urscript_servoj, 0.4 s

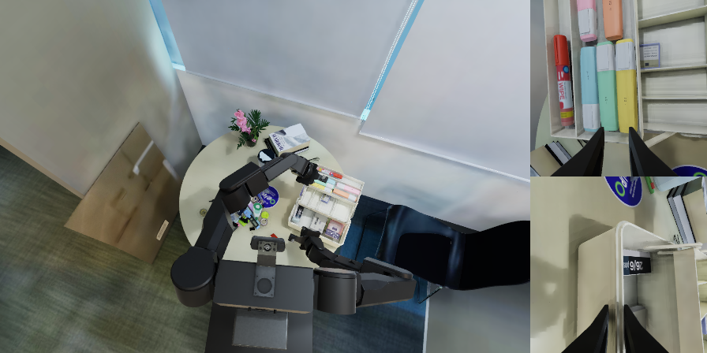R joints -16 50 76 -112 15 -16 43, 312 -165 80, 76 25 -60, 65 -26 71, 13. L joints 68 9 -68 44 20 -59 -34, 512 -189 209, 11 -49 -86, -87 37 -32, 20. Camera -102 0 1388, 46 3 -89, 8 -100 1
servoj([-0.2799, 0.8743, 1.3255, -1.9517, 0.2572, -0.2718, 0.7530]) # right
rq_move(222) # right
servoj([1.1873, 0.1586, -1.1783, 0.7754, 0.3490, -1.0345, -0.5939]) # left
rq_move(203) # left

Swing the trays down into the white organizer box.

rq_move(223) # right
servoj([1.1259, 0.0871, -1.1524, 0.8134, 0.3486, -1.0440, -0.3842]) # left
rq_move(201) # left
